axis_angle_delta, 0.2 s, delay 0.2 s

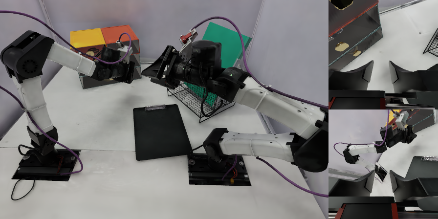R 128 -71 297, 57 81 -11, 49 -45 -74, 50. L 419 81 108, 86 -25 -44, -31 -95 -8, 49. Camera -437 -137 637, 76 3 -65, 4 -100 0

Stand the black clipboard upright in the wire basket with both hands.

right position: 0.0 0.0 0.0; gripper: 4.9
left position: -5.8 -4.0 -3.6; rotation: 0.36 0.41 -0.84 26.4; gripper: 4.0
